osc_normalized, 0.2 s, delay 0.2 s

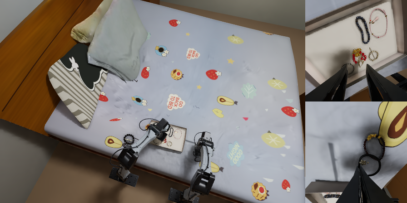R 337 -241 72, -2 1 -100, -99 -13 1, 3. L 359 45 100, 13 -23 -96, -33 -93 18, 43. Camera 42 16 1375, 41 13 -90, 31 -95 0

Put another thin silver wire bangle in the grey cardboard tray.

[-0.001, 0.060, 0.018, 0.009, 0.007, 0.122, 1.00, -0.083, 0.151, -0.009, 0.049, 0.008, -0.099, 0.23]
